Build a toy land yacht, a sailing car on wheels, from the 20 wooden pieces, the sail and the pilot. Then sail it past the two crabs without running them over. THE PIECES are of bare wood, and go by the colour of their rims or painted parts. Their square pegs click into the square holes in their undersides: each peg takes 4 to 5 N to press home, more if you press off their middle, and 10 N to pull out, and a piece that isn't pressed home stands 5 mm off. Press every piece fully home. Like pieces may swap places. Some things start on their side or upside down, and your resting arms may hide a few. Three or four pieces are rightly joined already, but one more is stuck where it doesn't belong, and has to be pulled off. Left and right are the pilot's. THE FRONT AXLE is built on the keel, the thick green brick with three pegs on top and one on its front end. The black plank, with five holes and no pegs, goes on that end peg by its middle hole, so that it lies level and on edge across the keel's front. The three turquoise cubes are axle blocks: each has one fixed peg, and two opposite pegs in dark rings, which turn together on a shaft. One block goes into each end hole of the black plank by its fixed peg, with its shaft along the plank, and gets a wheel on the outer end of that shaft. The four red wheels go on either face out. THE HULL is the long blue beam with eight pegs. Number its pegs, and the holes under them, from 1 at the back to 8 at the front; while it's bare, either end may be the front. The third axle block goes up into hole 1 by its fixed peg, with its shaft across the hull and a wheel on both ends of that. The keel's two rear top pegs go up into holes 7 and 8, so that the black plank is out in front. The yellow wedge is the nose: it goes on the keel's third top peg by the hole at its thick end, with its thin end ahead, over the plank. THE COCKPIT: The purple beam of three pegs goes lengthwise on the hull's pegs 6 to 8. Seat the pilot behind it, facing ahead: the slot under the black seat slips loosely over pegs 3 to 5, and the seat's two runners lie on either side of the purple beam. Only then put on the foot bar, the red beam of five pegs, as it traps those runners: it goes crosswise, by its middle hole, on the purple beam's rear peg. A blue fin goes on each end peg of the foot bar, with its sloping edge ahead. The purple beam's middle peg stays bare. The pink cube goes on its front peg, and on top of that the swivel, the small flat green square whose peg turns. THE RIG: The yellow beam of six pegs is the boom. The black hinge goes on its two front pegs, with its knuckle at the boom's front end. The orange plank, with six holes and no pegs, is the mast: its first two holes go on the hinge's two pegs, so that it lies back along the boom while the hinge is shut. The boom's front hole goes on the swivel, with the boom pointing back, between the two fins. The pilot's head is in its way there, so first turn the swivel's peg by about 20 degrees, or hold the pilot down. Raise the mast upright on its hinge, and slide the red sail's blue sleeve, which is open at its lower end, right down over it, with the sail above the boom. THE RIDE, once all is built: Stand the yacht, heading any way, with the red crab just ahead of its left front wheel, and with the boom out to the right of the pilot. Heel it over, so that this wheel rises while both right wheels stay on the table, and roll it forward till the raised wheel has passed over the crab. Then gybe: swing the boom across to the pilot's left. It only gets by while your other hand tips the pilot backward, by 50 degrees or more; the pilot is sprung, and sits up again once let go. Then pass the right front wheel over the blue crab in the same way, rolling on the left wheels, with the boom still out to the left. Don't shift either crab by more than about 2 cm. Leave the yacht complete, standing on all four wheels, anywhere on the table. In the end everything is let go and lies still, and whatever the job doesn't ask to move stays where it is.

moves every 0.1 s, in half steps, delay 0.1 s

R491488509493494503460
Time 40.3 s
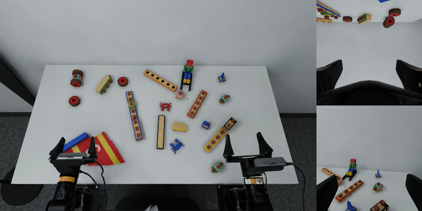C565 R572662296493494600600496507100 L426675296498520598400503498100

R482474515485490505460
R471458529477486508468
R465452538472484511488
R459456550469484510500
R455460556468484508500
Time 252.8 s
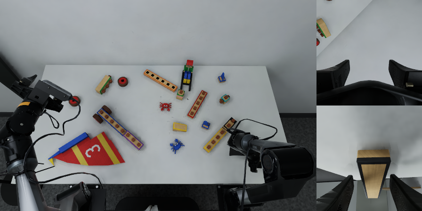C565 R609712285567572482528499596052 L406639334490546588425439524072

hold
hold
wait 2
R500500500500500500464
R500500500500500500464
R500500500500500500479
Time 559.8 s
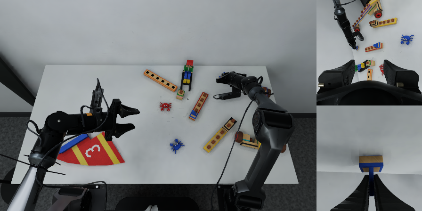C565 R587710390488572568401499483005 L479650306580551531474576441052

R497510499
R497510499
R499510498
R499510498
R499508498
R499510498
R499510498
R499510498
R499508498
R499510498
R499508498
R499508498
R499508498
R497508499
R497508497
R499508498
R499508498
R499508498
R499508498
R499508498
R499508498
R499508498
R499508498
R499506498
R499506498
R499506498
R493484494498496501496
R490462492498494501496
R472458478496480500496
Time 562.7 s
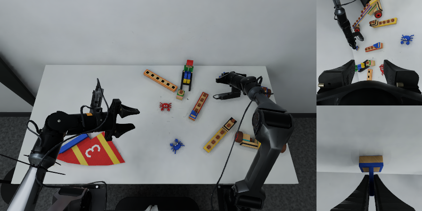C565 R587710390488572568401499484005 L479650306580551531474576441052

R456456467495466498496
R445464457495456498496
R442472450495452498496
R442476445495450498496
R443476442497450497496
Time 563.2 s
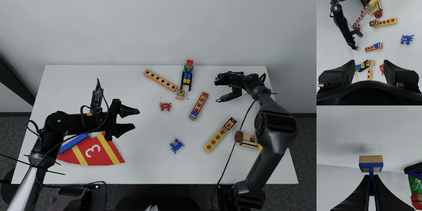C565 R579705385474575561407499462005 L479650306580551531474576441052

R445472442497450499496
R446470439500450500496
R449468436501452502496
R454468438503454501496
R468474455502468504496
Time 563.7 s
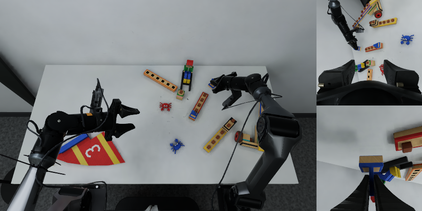C565 R568701375456575549425499434005 L479650306580551531474576441052

R473476460502472504496
R475478461502474505496
R475478461502474505496
R483480473502482504496
R491490480502488504496
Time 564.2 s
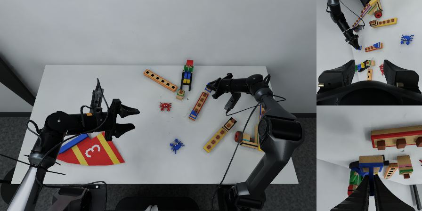C565 R563698369447574541439499421005 L479650306580551531474576441052

R495500485502492504496
R495506485502494504496
R495508485499494503496
R496510486499494503496
R497512488
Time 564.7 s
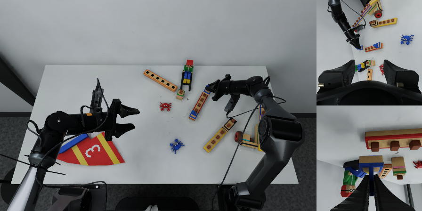C565 R562699367444573539442500418005 L479650306580551531474576441052

R497514488
R498510492
R499506494
R500502496
R500502496
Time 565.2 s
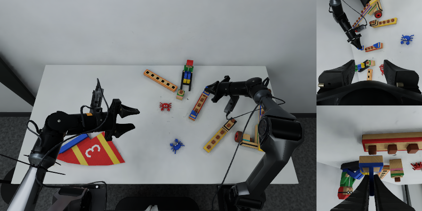C565 R561701366443573538444500417005 L479650306580551531474576441052

R500502496
R502502495
R500502496
R501502497
hold
R501502497
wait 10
R495504498502494504496
R490508498503488507496
R493506499502490505496
R496504502503494503496
R498502505
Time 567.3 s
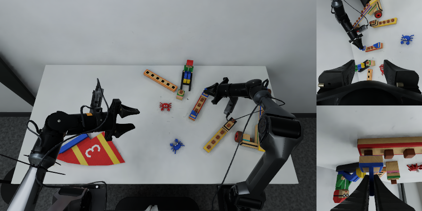C565 R560703365439571536447498415005 L479650306580551531474576441052

R501498506
R500498504
R500498504
R502498504
R502498504
R502498504
R502498504
R502498504
R502498504
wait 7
R502500504
R502500505499502498496
R502502504
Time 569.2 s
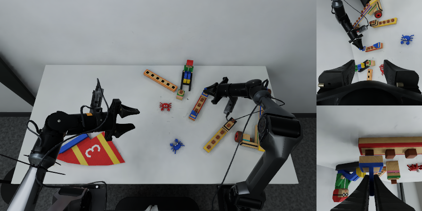C565 R560703366439570536448499415005 L479650306580551531474576441052

hold
hold
hold
hold
hold
hold
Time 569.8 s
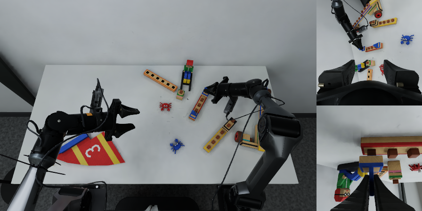C565 R561703366439570537447499415005 L479650306580551531474576441052

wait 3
R499502498
R499506498
R499508498
R498508496
R498508496
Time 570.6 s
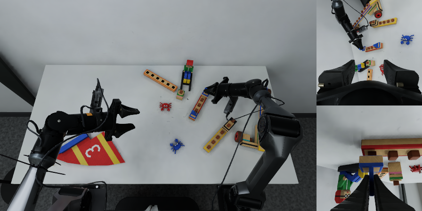C565 R561704366440571537447499415005 L479650306580551531474576441052

R498508496
R498508496
R498508496
R498508496
R498508496
R498508496
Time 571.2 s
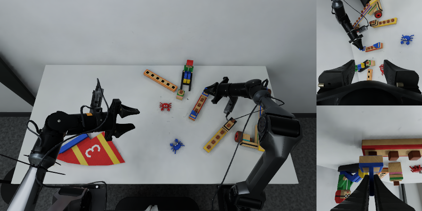C565 R561704366440571537447500415005 L479650306580551531474576441052

R498508496
R498508496
R498508496
R498508496
R500508496
R500506496
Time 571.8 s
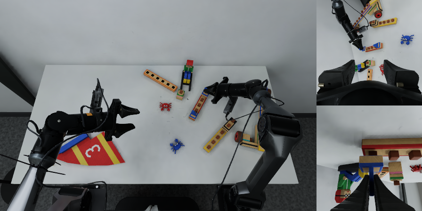C565 R561704367440570538447500415005 L479650306580551531474576441052

R500506496
R502506495
R502506495
R500506496
R500506496
R498506495
R498504495
R496504491
R495504489
R494504487
R493504485
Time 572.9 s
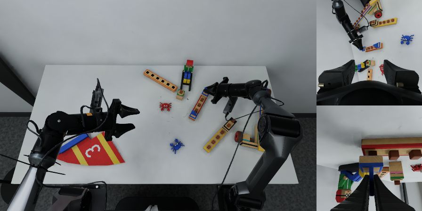C565 R561704367440570538446499416005 L479650306580551531474576441052

R493506485
R494506487
R497502493
R497494499
R497494499
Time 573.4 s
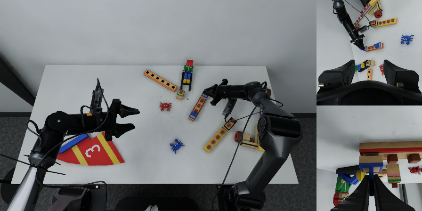C565 R560705365440571537446499416005 L479650306580551531474576441052

R497494497
R497494499
R497494499
R497494499
R497494499
R497494497
R497494499
R497494499
R497494499
R497494499
R497494499
R497496499
R497496499
R497496499
R497496499
R497496499
R497496499
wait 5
R499510494497500499496
R501522488495500498496
R501534484492500497496
R502542479489498496496
R504550474488498497496
R505558472485498496496
R505564467485498496496
R506570464482498495496
